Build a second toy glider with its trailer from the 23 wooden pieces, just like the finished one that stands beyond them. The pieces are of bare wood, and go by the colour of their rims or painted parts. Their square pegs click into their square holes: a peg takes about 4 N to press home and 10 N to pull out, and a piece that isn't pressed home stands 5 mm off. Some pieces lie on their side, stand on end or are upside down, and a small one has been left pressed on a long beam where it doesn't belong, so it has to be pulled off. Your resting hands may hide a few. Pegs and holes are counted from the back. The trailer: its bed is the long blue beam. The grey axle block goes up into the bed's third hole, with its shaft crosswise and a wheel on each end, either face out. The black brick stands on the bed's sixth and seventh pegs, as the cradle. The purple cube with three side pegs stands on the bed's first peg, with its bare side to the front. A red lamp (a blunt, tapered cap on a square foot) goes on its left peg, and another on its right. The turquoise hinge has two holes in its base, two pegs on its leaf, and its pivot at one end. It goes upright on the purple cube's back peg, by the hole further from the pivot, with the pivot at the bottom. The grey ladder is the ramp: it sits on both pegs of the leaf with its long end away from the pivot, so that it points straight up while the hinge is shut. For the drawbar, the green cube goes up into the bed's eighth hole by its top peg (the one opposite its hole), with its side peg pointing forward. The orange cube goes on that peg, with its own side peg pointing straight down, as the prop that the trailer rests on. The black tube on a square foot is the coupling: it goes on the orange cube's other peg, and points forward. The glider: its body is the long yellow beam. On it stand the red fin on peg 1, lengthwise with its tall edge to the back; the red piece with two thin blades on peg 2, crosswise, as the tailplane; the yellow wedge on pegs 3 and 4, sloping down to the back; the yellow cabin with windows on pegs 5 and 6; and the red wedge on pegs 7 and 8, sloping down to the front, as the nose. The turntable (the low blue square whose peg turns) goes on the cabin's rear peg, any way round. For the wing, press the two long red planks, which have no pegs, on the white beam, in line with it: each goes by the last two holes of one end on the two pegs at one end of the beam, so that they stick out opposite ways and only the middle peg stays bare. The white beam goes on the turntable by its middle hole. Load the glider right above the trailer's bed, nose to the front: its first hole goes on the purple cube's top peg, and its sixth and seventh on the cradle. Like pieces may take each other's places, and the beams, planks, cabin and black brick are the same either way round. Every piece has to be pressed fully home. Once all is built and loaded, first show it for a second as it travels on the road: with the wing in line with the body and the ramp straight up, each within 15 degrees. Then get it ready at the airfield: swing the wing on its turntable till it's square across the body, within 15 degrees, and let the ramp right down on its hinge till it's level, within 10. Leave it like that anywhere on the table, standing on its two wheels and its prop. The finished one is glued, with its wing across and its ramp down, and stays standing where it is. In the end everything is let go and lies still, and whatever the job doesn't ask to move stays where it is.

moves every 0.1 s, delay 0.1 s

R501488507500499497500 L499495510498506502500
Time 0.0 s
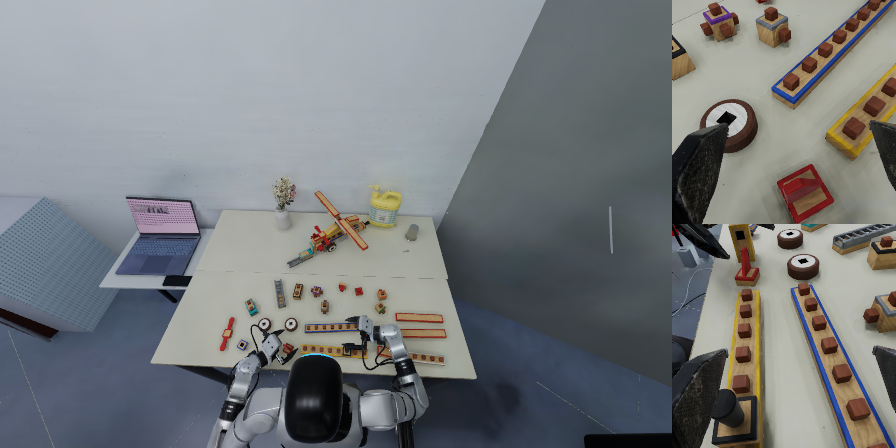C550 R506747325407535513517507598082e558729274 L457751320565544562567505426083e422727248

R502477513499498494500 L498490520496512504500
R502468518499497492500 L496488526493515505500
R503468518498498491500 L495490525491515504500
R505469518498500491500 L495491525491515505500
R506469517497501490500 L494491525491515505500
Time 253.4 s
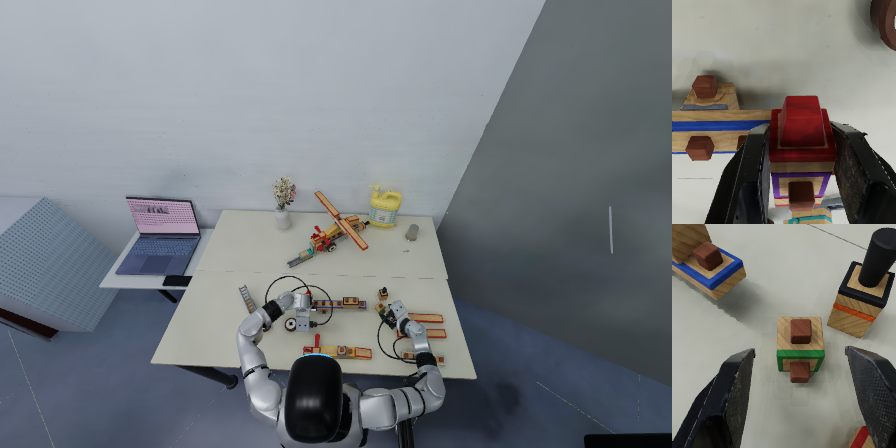C550 R549757351448551569580500560050e566717277 L471755351503596527400502502031e437698311

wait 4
R497507504
R494513507
R493518508
R496515503
R497513501
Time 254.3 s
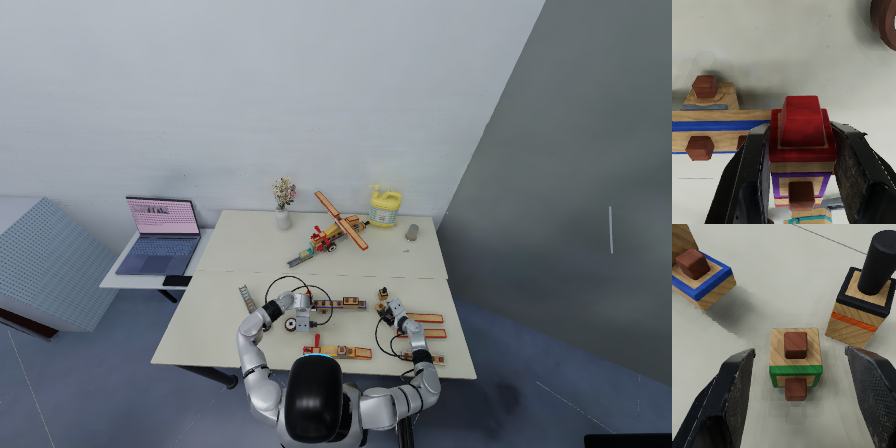C550 R547760355449549570581501558050e564719279 L471755351503596527400502502031e437698311

R496512501
R494513502
R495512502
R495511501
R496509500
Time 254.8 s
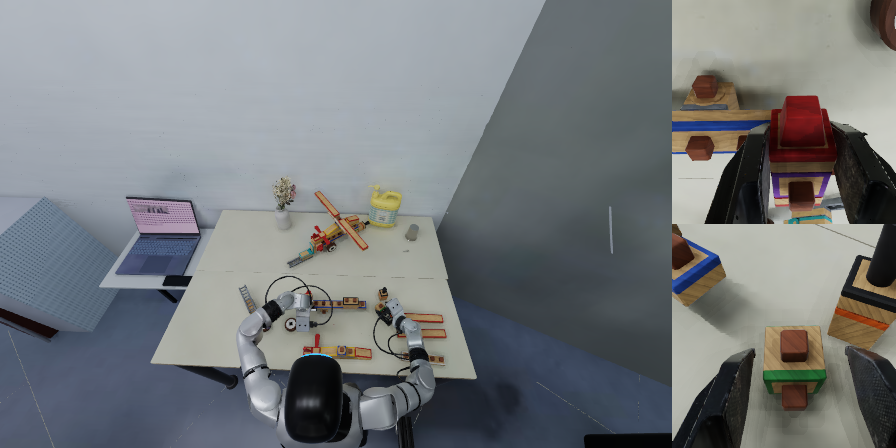C550 R546763356449550570581501558050e561721281 L471755351503596527400502502031e437698311

R496508500
R495509500
R495508499
R496506498
R496504498500498500460
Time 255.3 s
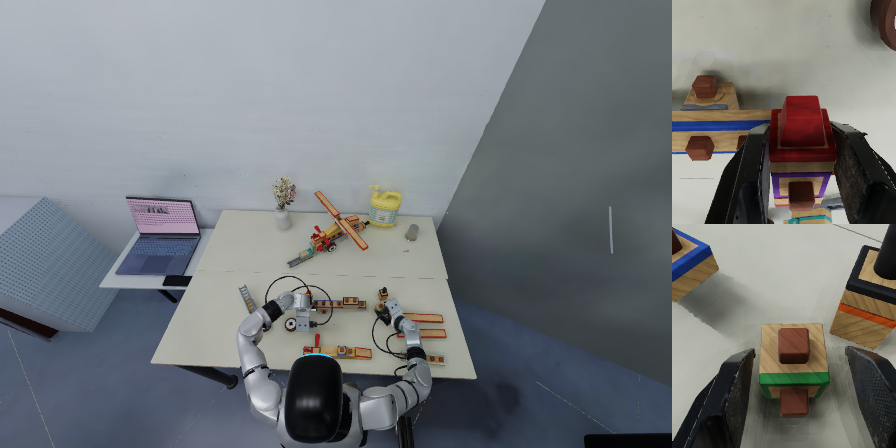C550 R546765357450550570581501558050e560722283 L471755351503596527400502502031e437698311

R496504498500498500460
R497503499500499500463
R498502499499499500469
R498502499499500500469
R499502499499500500469
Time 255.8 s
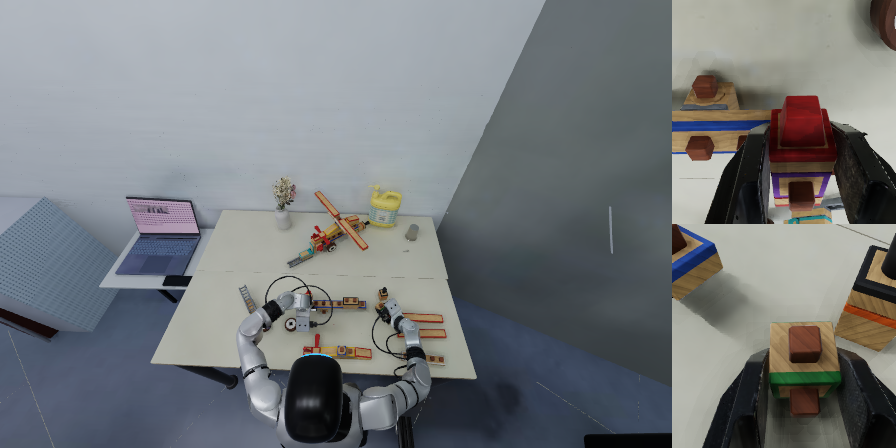C550 R545765357448549570581500559031e560722283 L471755351503596527400502502031e437698311

R499502499
R500502499
R501502499
R501502499
R501502499
hold
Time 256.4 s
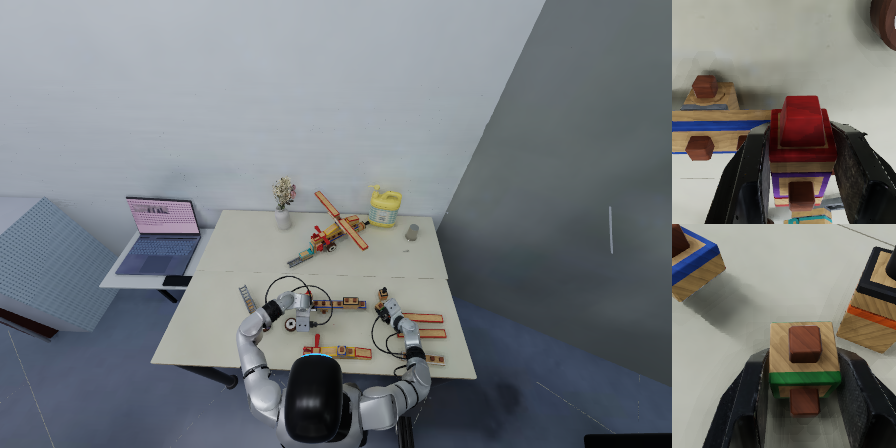C550 R545765357448549570580500560031e560722283 L471755351503596527400502502031e436697311

hold
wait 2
R500495499 L487496499
R500489499500500500490 L474491499
R500478499 L465487499
R500467502 L468485499
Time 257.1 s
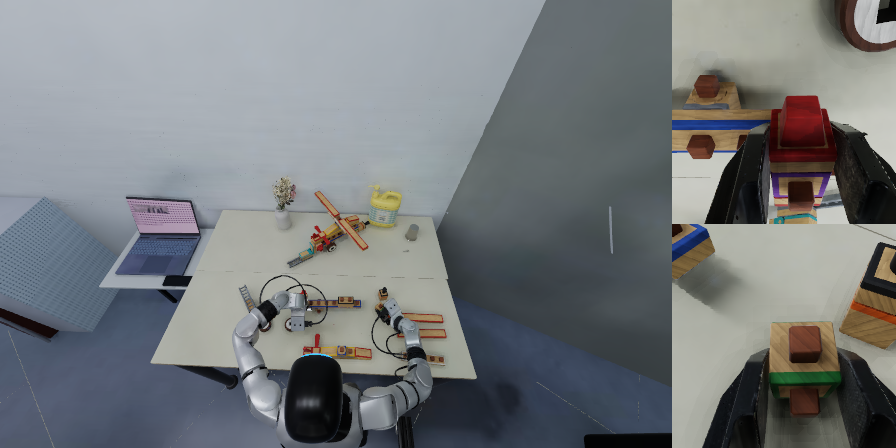C550 R545765355449553568580501560031e561720282 L462753351500596527400500500031e433696309

R499470504503496495490 L471483500
R497481503501491489490 L470481502
R498491502500488483490 L469481502
R499494501499487482490 L470482502
R500496501499491488490 L480487501
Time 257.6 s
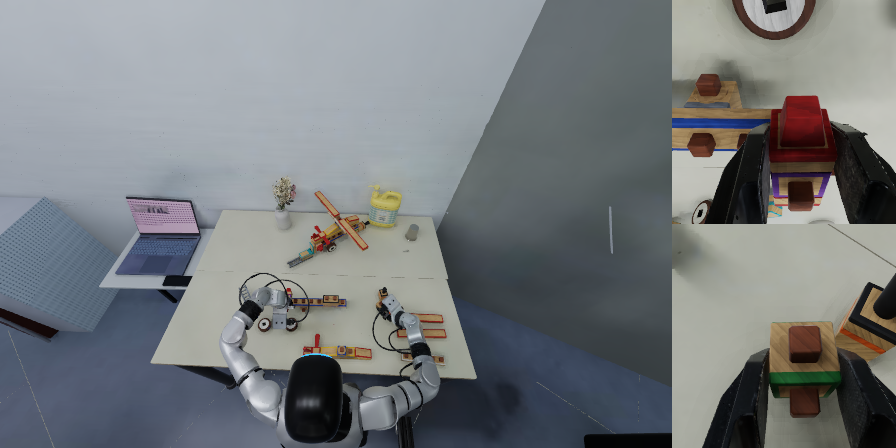C550 R545758356451562561572490569031e564715283 L447747351501596526400501502031e427692305

R500496501499491487490 L492492502
R500495501499490485490 L501494502
R500494501499488481490 L502495503
R500495500499487481490 L503495503
R501496500499487480490 L503495503
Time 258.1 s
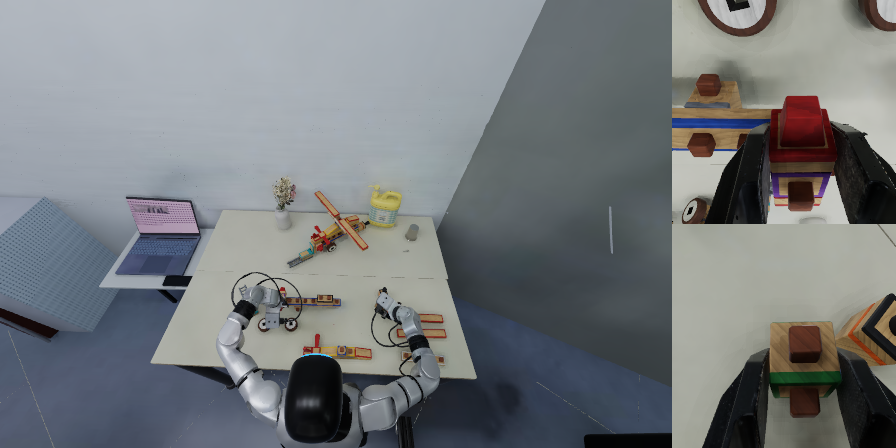C550 R544759355457576549557480580031e564711287 L444747351501597526400500502031e426691304

R501496500498487480490 L503495503
R501496500498486480490 L503496502
R502496500498487481490 L502497501
R501496500498487481490 L502499500
R500496500498487481490
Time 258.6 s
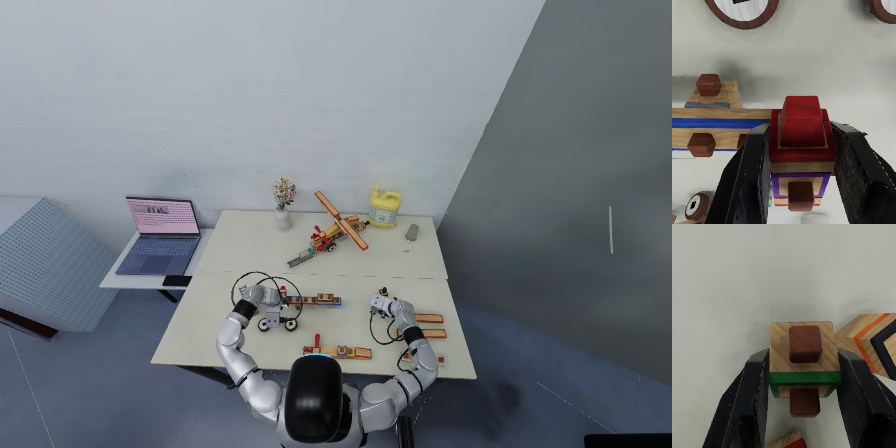C550 R545759354475590536530472591031e562706292 L445745352502596527400501502031e426690304

R499496501498486481490
R500496501498486480490
R500496501498486480490
R500496501498486480490
R500496501498487481490
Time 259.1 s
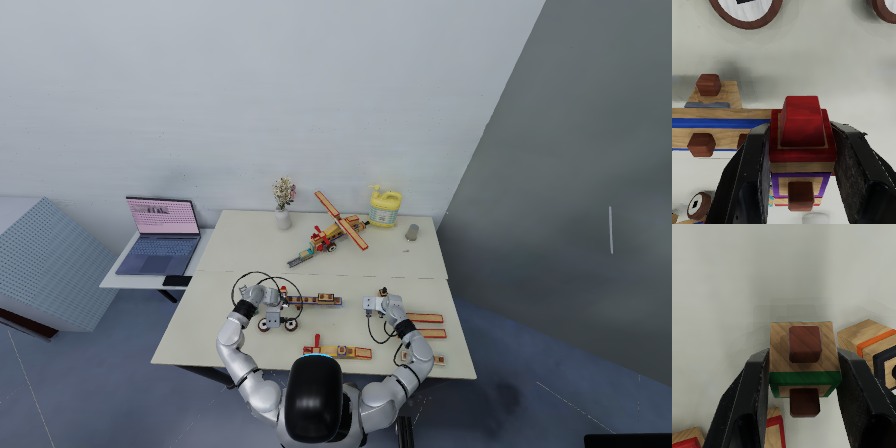C550 R545759353494596527506473596031e559704296 L445745352502596527400501503031e426690304

R500496501498487481490
R501496502498487481490
R501495502498486480490
R501495502498486480490
R501495502498486480490
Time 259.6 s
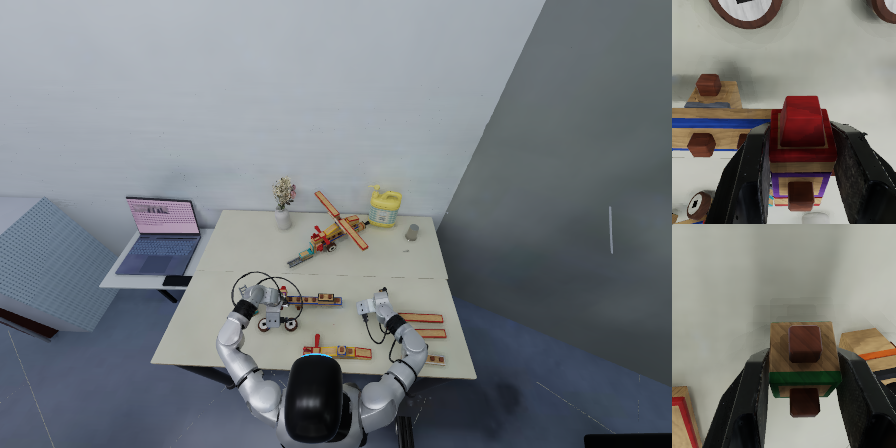C550 R545759352516596521480482596031e555702301 L445745352502596527400501503031e426690304

R500495503498486480490
R500494503498486480490
R501494503498487480490
R502494503498487480490
R501501503499491487490
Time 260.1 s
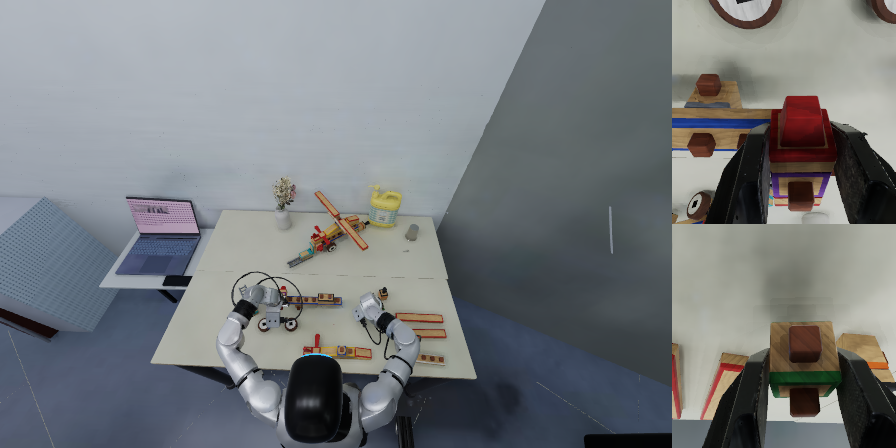C550 R544759351539590521458497591031e550702305 L445745352502596527400501503031e426690304

R502506504500495494490
R501507505
R500506504
R500503504
R500503504
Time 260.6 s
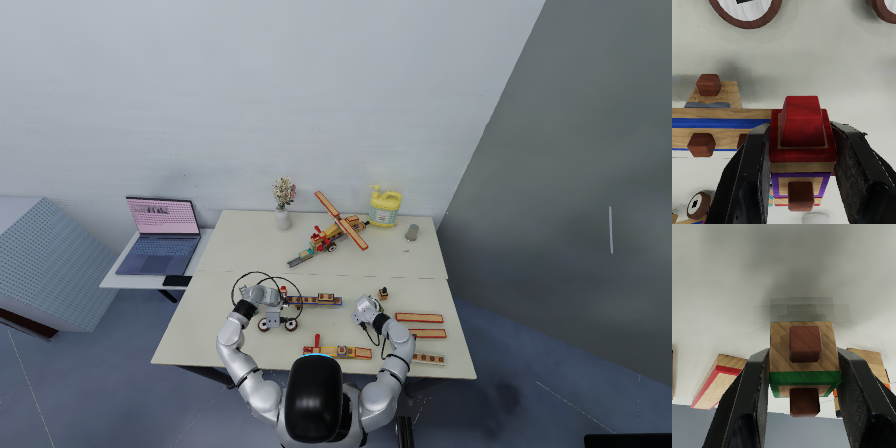C550 R545763351543588521455501589031e548704306 L445745352502596527400501503031e426690304

R500503504
R499503504
R500502504
R499502504
R500500504
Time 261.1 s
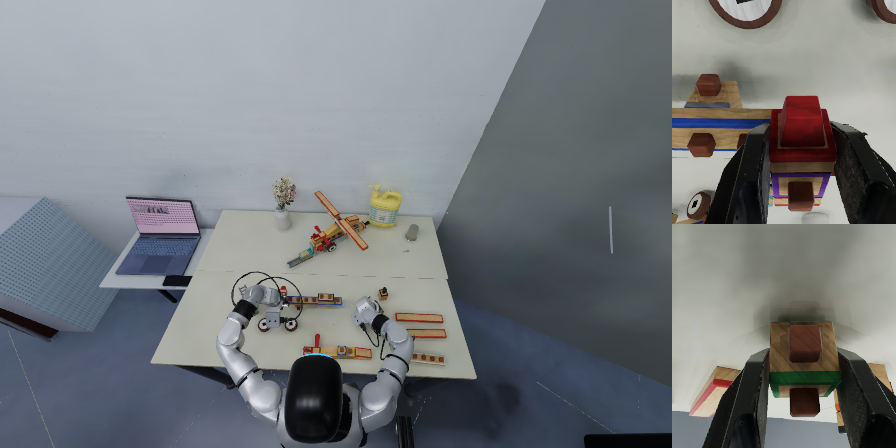C550 R545766352543588521455500589031e547705306 L445745352502596527400501503031e426690304

R499499504
R499499502
R499499502
R499499502
R499499502
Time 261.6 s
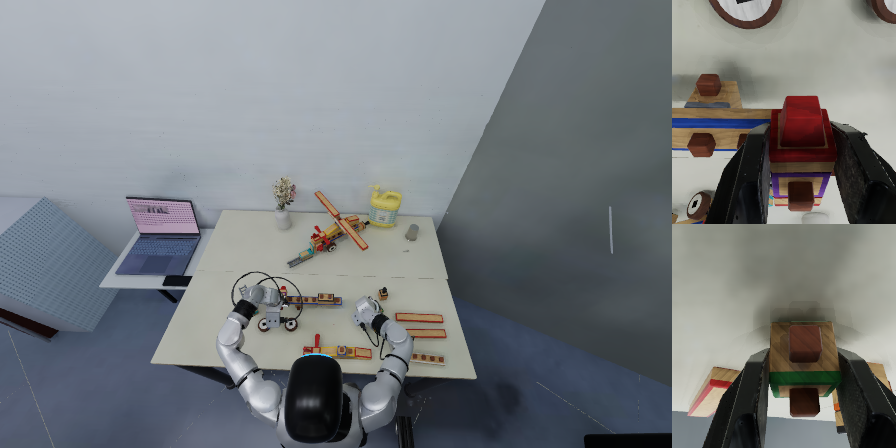C550 R545766352543588522455500589031e547705306 L445745352502596527400501503031e426690304

R499499502
hold
hold
R499499501501499500521
R499499501501499500521
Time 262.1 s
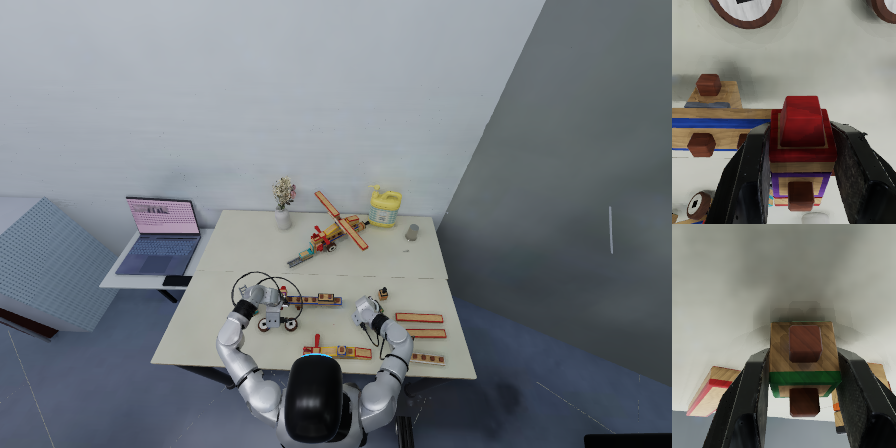C550 R545766352543588522454500589041e547706306 L445745352502596527400501503031e426690304

R499499501501500500518
R501498502
R501498502
hold
hold
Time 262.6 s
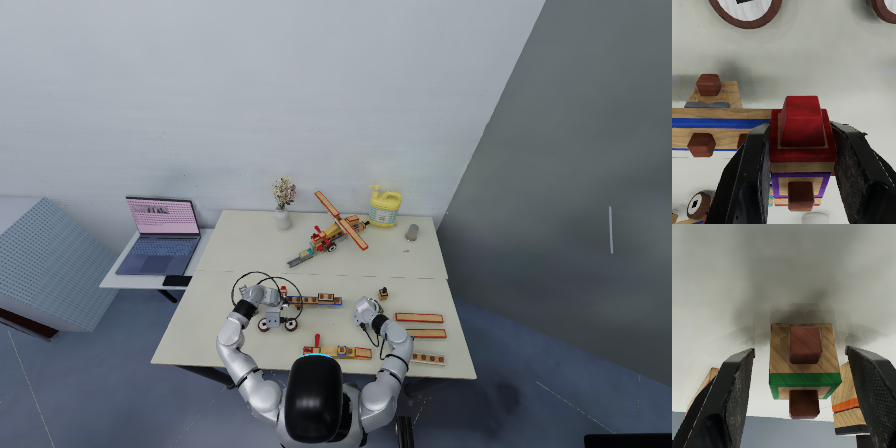C550 R545766352543587522454500589051e547705306 L445745352502596527400501503031e426690304

R498492499
R497485497499500500500
R493472495
R491464495
R492475495
R485480495499493505518 L499495500
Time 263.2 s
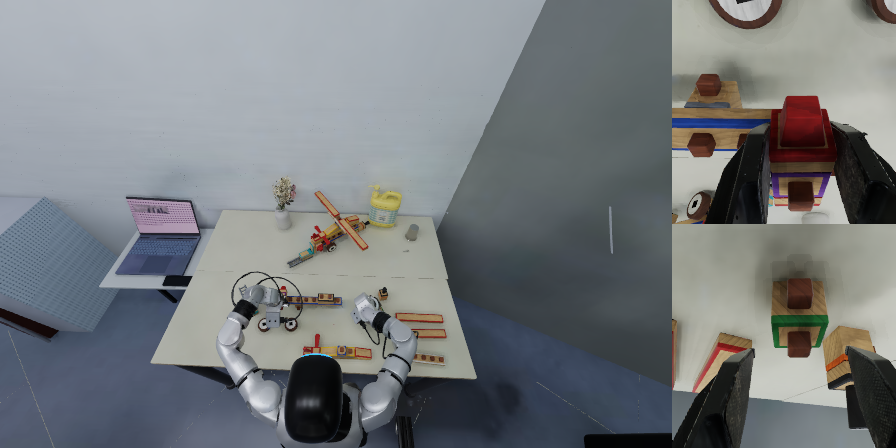C550 R543755351544587523454500589051e549699305 L445745352502596527400501503031e426690304

R479478496498487509518 L499490499
R473471497498482512510 L500479499
R469472496498480513500e509476494 L500472499
R468472496498479513500e508477494 L501477501504504505490
R469473494498479512500 L501486502508508511490
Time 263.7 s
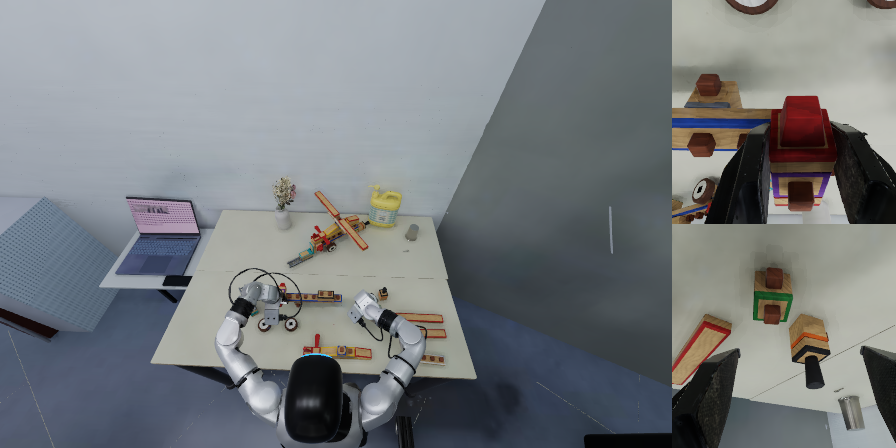C550 R533742351523592532433491574068e553691303 L445737352500595530400499505031e426687303

R470475493497479512500 L503490505512511514490
R469471495498479513500 L505487510516512513490
R469470496498479513500 L506483514519511511490
R470469496498480513500 L507481515521510511490
R469469496498480513500 L509480514522509509490
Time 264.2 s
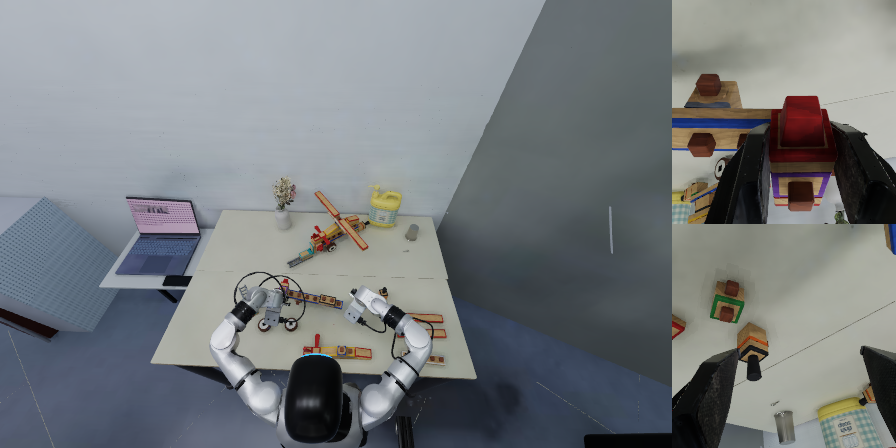C550 R523732350501594533418482554068e554685301 L448732355493587549403482518031e423686301

R470468496499480513500 L510478514523509508490
R470468495499479513500 L511475513523508507490
R469468495499479514500 L513473512524508506490
R469467495498479514500 L513471510524507505490
R469467494498479514500 L513470509525507504490
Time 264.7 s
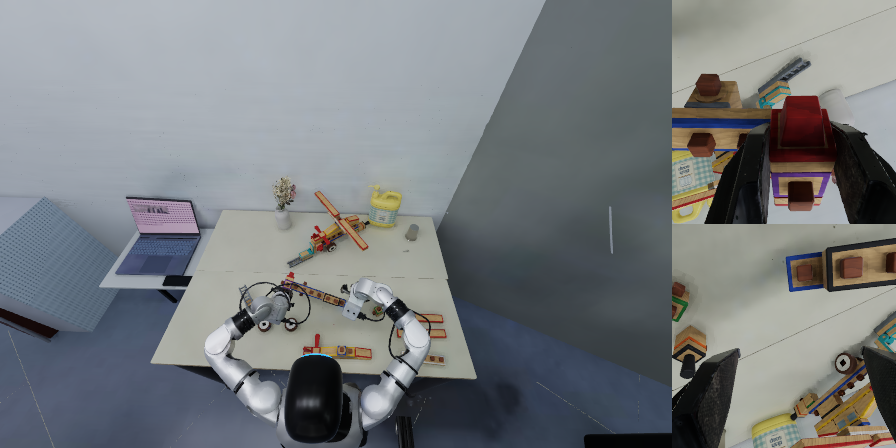C550 R511720350477593529409468528068e552683302 L453724358495567574408469522031e421686298

R479476495499486510500 L514470506524507503490
R490487497499493506500 L512473504521506502490
R496494498500498503500 L510476503518504501490
R496495498 L506482503513502501490
R496495497e499493498 L505485502511502501490
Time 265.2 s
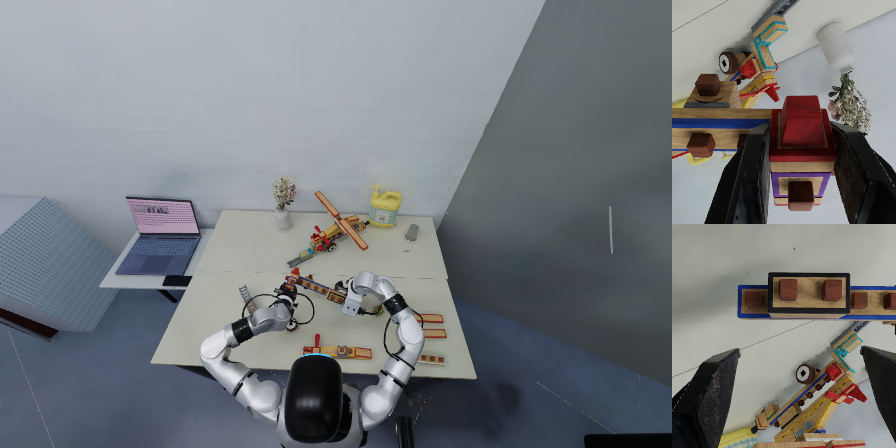C550 R507715349468591525409463518068e549681304 L458716359501546589410462521031e418687296

R496495499e499493498 L504486502510502501490
R498499498 L503486501511502500490e497507498
R499502498 L504486501511501500490e498507499
L504485501511501500490
L505482501512502500490
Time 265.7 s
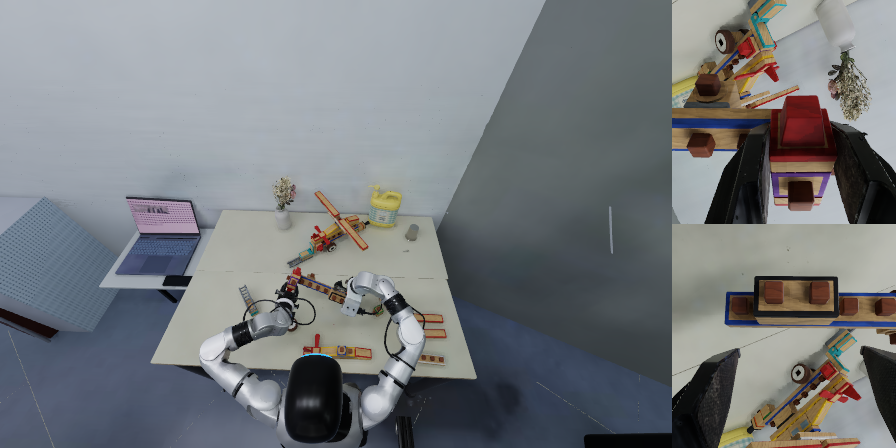C550 R506714349466590525410461518068e549680304 L460712358504537593410461519031e418689295

L504488501509502500490
L501491502506500501490
L500493502504500501490
L500494502503500500490
L500495502
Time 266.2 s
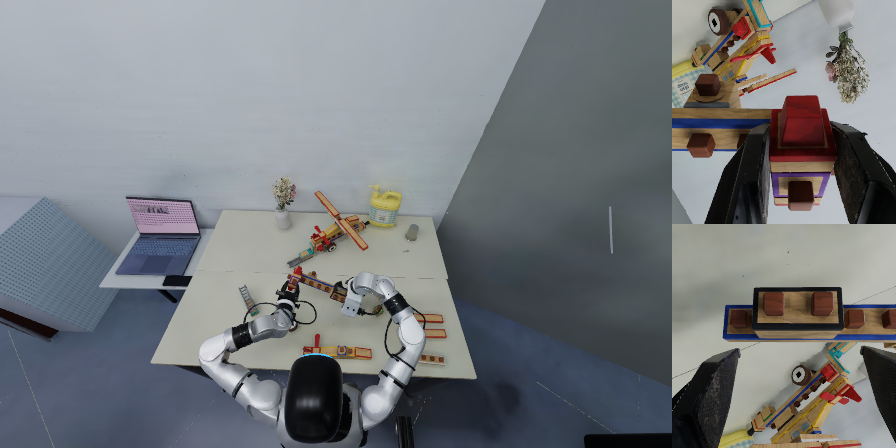C550 R506714349466591525410461518068e549680304 L461711358505532594410460519031e417689295

L500494502503500500490
L499495502
L499498501
hold
hold
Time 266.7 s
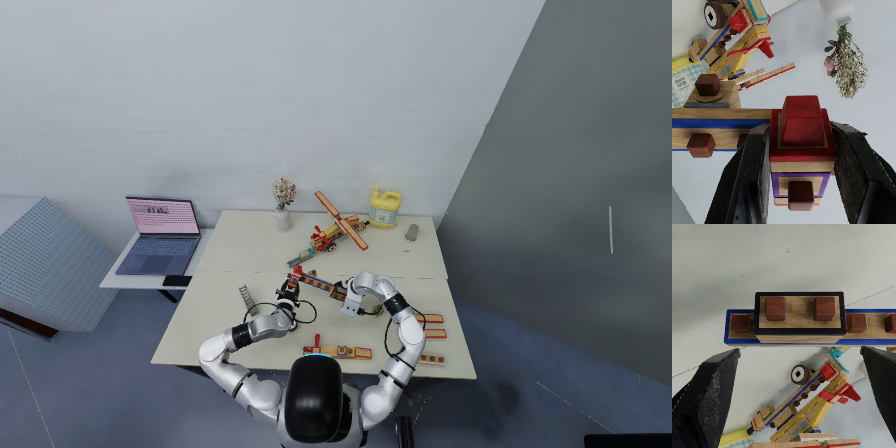C550 R506714349466591525410461518068e549680304 L461710358506530595410459518031e417689295

hold
hold
R496509503500499501500
R492517506
R492521508500499501500
R495519507
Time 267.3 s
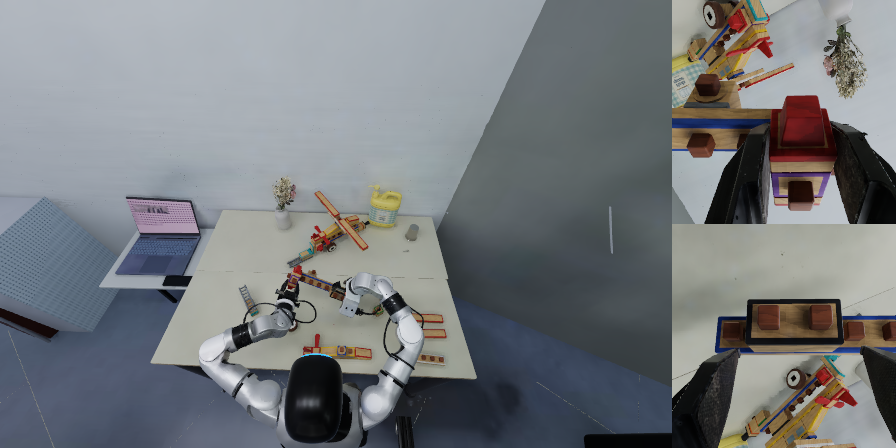C550 R503718350463590525410459516068e548682305 L460710358505530595410459518031e417689295

R497516506
R497514505
R498512504
R499511504
R498511503
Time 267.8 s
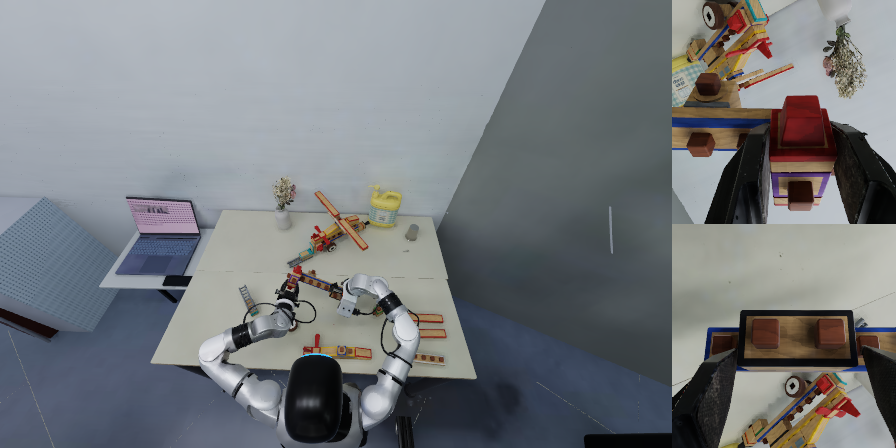C550 R502722352463589525410458516068e546684306 L460710358505530595410459518031e417689295

R499509503
R500508503
R500508503
R500507502
R500506501
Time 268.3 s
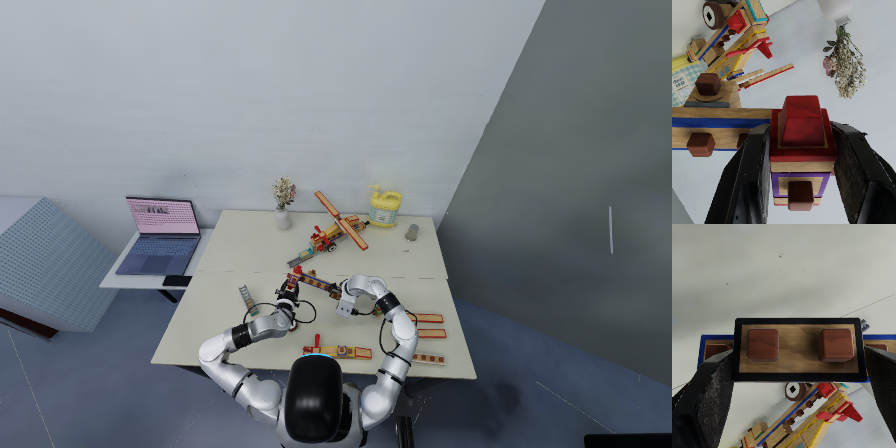C550 R501724352463589525410458516068e546685307 L460710358505530595410459518031e417689295

R501504501500501500460
R501504501500500500460
R500503500500500500460
R500502500500500500460
R500502500500500500460
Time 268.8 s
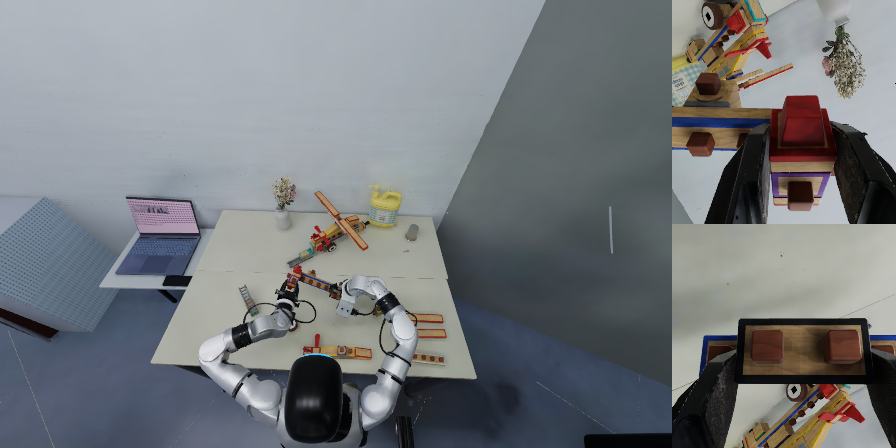C550 R501725353463589525411458516063e546685307 L460710358505530595410459517031e417689295

hold
hold
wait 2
L501499500500500500521
L501499500500500500521
L501500500500500500518
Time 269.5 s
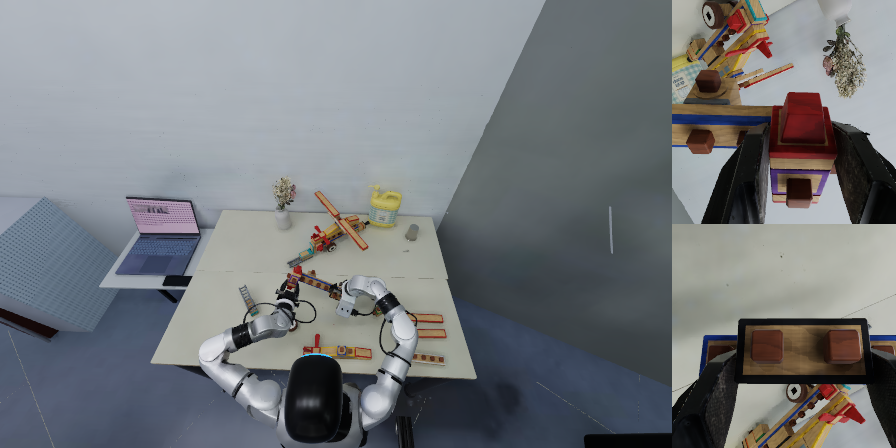C550 R501726353464590525410459517063e546686307 L461708359506528596410460518048e417689295

R499497500 L497505499
R499497500 L497506499
R499497501 L497504499
R499497501 L498503499
R499498501 L498501492
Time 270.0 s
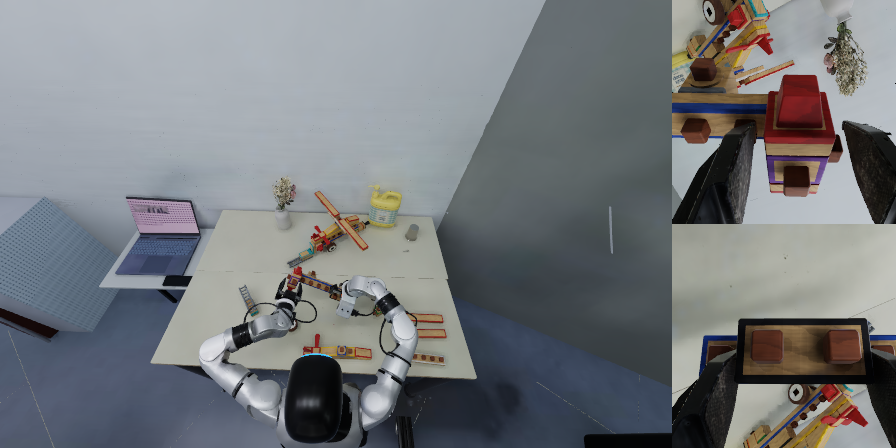C550 R501726353464590525410459517063e546686307 L461709358506529595410460518051e417689294

R499498500 L497499485499499501500
L498495473
L500490465
R507502491498507503490 L501492474
R514504481495513507490 L503497487
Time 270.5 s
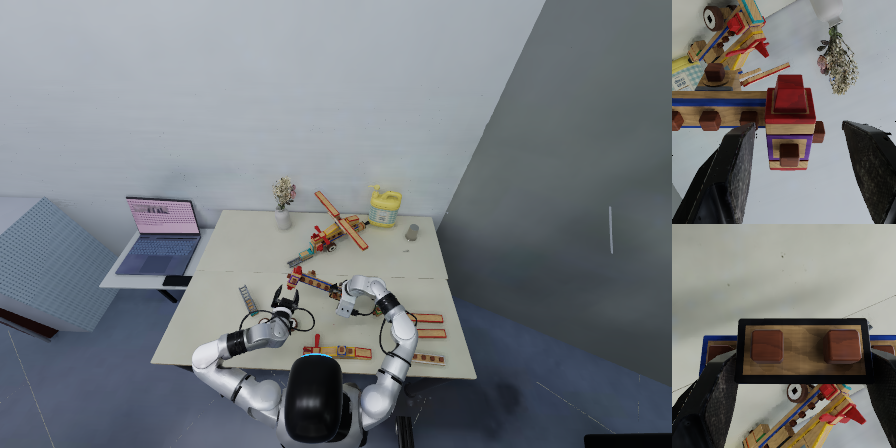C550 R502725352463589525411458518063e548686305 L459707348504530595411458517051e415687290

R518506477493518510490 L502499498
R514507477492517511490
R513505482493518511490
R514505485493518511490
R515505486493518511490
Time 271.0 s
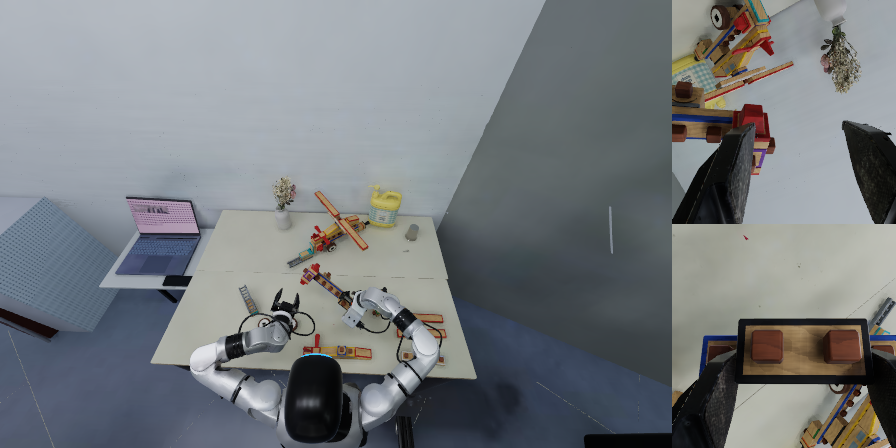C550 R511728343457585529430448549063e561686294 L460707348505530595411459518051e415686289

R516506487493518511490
R516506489493519510490
R516506490493518510490
R517506491493518511490
R518507491493519511490
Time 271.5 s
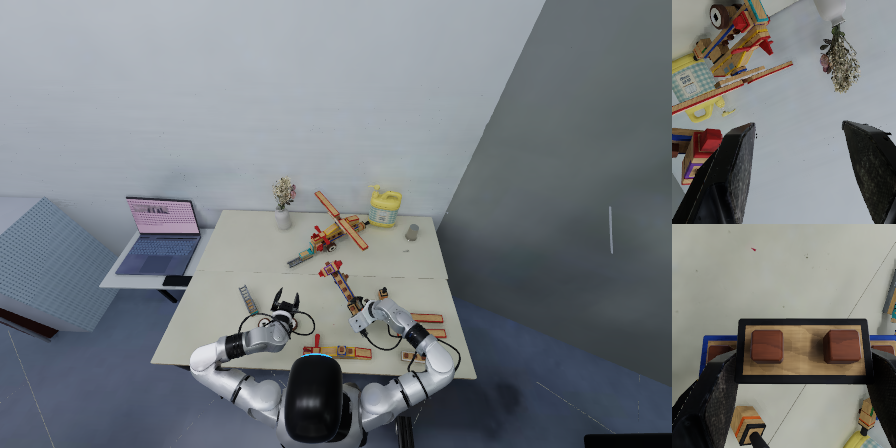C550 R519729339453581534453444569063e566685285 L460707348505530595411459518051e415686289

R517508492492519510490
R518509492492519510490
R518509494492518510490
R520509494492519510490
R518509496492518510490
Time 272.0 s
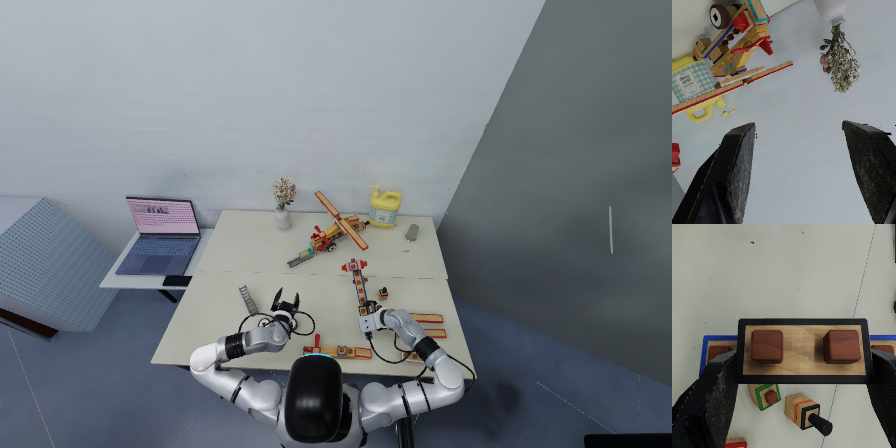C550 R527731336451577541485446583063e569684276 L460707348505530595411459517051e415686289

R520509496492519510490
R519509497492519511490
R521509499492519510490
R521509500492519510490
R522509501492519510490 Le500505501
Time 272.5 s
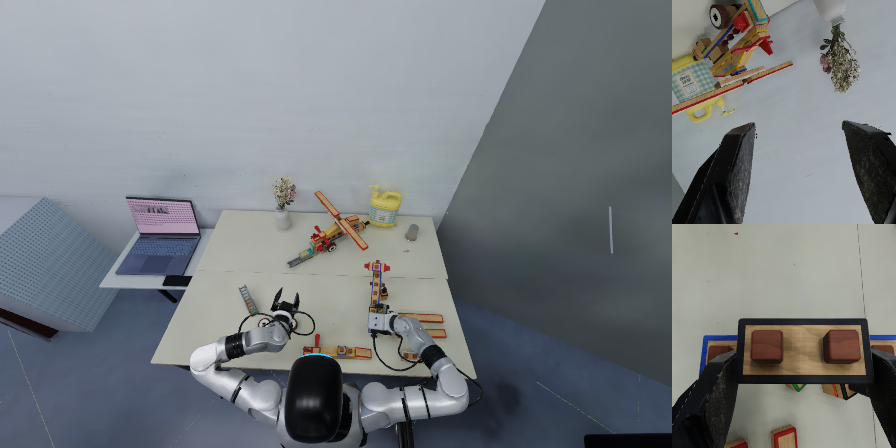C550 R536734336451573548520456587063e570683271 L460707348505530595410459517051e414686289

R523509502491520510490 Le500505501
R522510502491520510490
R522509503492520510490
R523510504492520510490 L500502499
R523509506492519510490 L500503499
